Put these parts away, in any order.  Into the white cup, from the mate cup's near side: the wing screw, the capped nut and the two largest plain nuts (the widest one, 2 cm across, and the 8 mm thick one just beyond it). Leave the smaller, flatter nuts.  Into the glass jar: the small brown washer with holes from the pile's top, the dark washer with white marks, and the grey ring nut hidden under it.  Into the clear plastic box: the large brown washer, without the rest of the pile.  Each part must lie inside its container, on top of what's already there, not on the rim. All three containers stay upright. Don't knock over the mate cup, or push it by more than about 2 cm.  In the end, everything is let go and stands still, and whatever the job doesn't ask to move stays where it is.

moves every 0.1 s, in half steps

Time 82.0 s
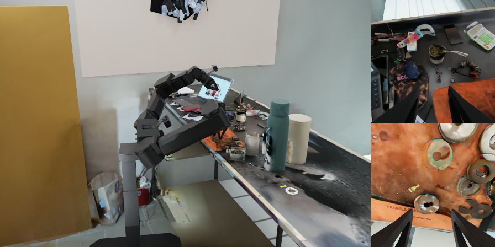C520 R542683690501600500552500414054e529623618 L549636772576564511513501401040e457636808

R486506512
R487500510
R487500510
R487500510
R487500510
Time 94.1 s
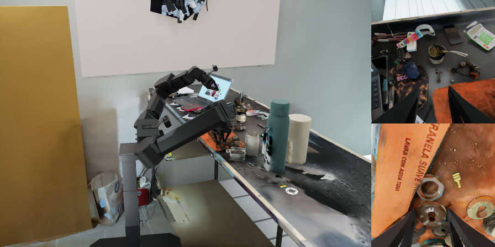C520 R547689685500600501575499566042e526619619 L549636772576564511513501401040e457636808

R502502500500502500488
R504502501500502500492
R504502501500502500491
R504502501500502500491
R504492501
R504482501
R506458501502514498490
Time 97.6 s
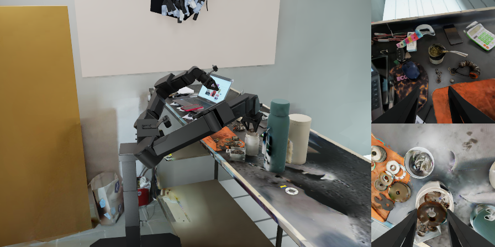C520 R583660656515597521580501439041e516619594 L549636772576564511513501401040e457636808

R505502495
R501496496e501506492
R501494496
R498494500
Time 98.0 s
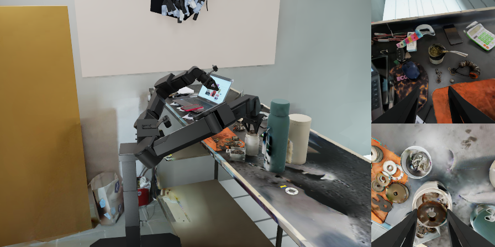C520 R583661656515597521579501439041e517620593 L549636772576564511513501401040e457636808

R498492500
R498490500
R500492500
R500494500
R500496500
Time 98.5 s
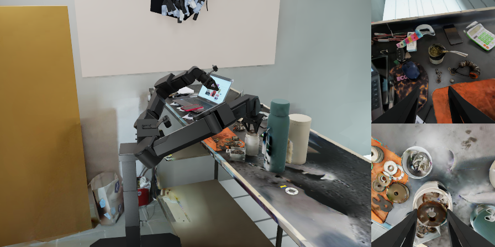C520 R583661656515596521579501439041e517620593 L549636772576564511513501401040e457636808

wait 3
R500504500
R500512500
R500518500
R500522500
R502518500
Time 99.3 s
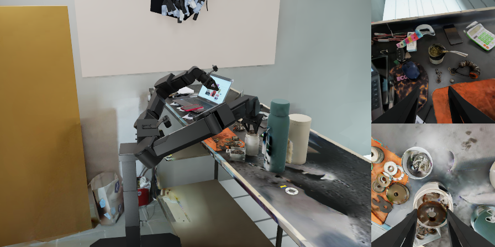C520 R583661656516596522579501439041e517620592 L549636772576564511513501401040e457636808

R502518500
R502516498498502500514
R502516498498500502505
R500516498
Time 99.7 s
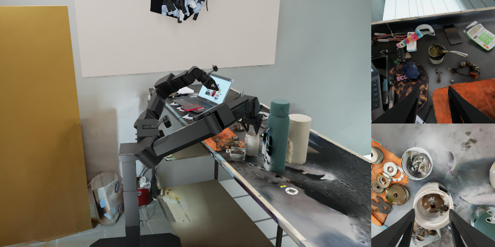C520 R583662656517596522579500439047e517620592 L549636772576564511513501401040e457636808

R502514498
R502512498
R502506500
hold
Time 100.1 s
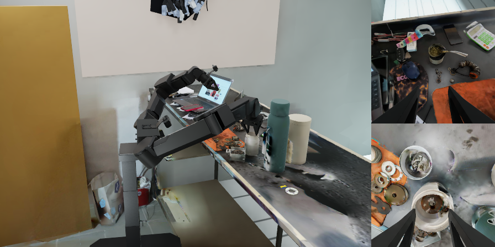C520 R583663656516596522579500439046e517621592 L549636772576564511513501401040e457636808

R502496500
R504490501
R504476503
R504464503
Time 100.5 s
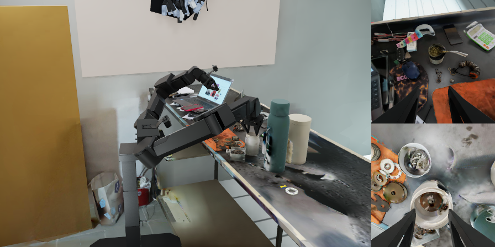C520 R584663654515597520579501439046e517620592 L549636772576564511513501401040e457636808

R501454508502504498500
R496446516
R473456537498506498500
R454472555496512501500
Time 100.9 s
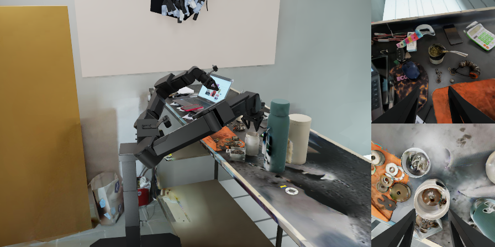C520 R582657656515597520573503432046e516618594 L549636772576564511513501401040e457636808

R437498562491508505500
R431514566489506505500
R434524558489506505500e499488522
R434522554492504503500e504494519
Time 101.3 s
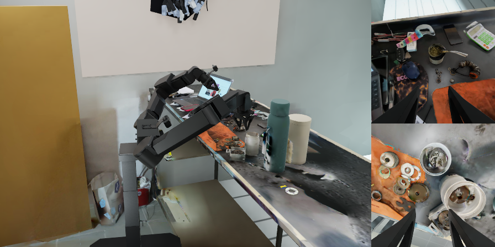C520 R572659665513598514565502424046e514614599 L549636772576564511513501401040e457636808

R433522562496500503500
R433532562493502507500
R434528560491502507500
R436524558491502505500e518502535
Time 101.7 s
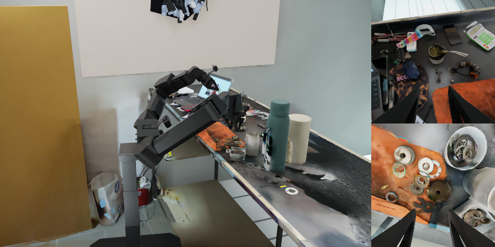C520 R563665673508599510560504420046e515613603 L549636772576564511513501401040e457636808

R436520556494504503500e524510531
R433528562495502505500
R434538556491504507500
R436532556491504505500e530516550
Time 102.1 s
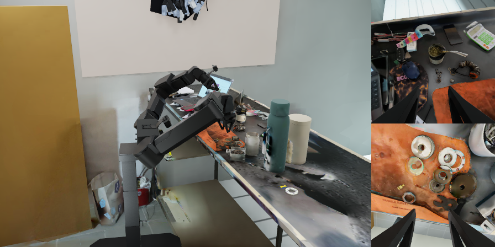C520 R551670683506600505551501414046e519614611 L549636772576564511513501401040e457636808

R457520537e533526527
R463528535499498508500
R468528526497506504500
R461526535496500503500
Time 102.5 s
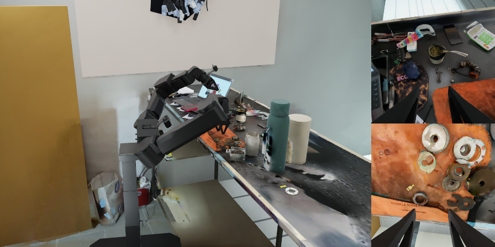C520 R546675688503600503546501411046e524618615 L549636772576564511513501401040e457636808

R466520526496496503500e523520527
R480520517e526528516
R484524514499498504500
R485522510
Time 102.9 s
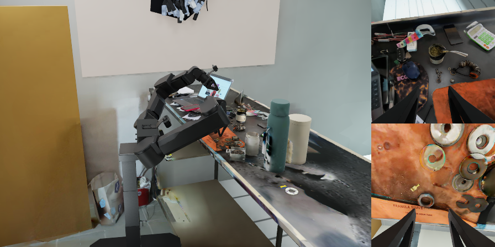C520 R544679690501600502545501411046e527621618 L549636772576564511513501401040e457636808

R486516512
R485520510498498502500
R484518512
R484516514
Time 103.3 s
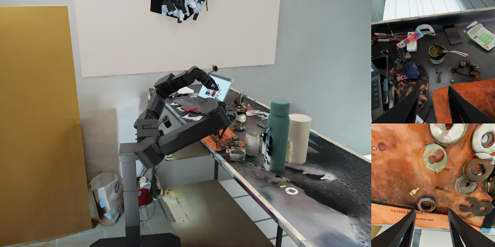C520 R543682690502600501543500410046e529623619 L549636772576564511513501401040e457636808

R482514514498496502500e514516514
R485510510e511514511
R487508510
R489500509
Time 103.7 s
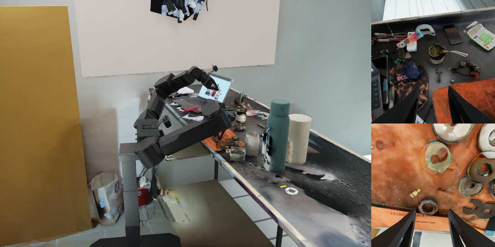C520 R543684691501600500543500410046e530625620 L549636772576564511513501401040e457636808

R489500509
R491500509
R489500509
R491500507
R494498503
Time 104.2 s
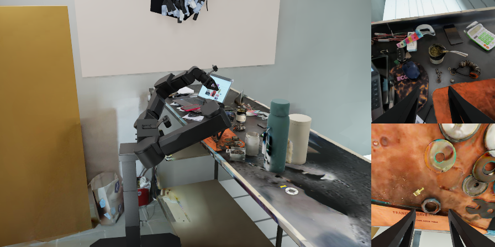C520 R542684692501600500544500410046e530625621 L549636772576564511513501401040e457636808

R498498502
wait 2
R496508499
R494516497
R492518497
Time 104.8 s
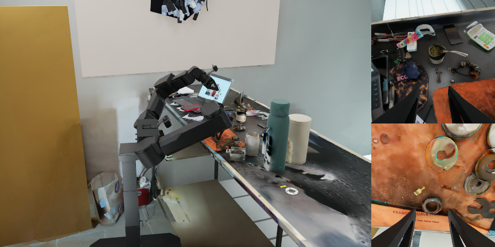C520 R541685692502600500545499411046e531625621 L549636772576564511513501401040e457636808

R496520497
R500520498
R500520498
R500514498
